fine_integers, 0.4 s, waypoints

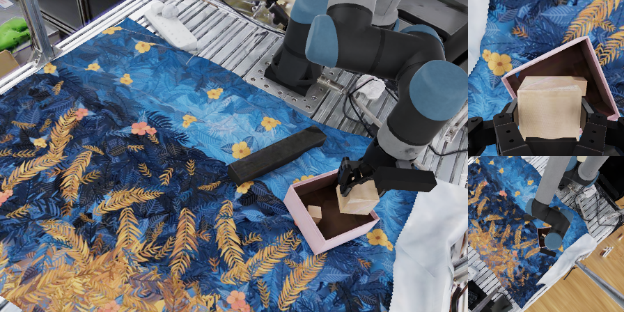R 389 297 156, -1 -1 -100, 50 -87 0, 57. Camera 913 215 776, -57 -22 -79, -51 85 13
38892,29703,15605,30318,8114,-143,5677

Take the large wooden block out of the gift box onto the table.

39071,29773,16078,30320,7961,-91,1654
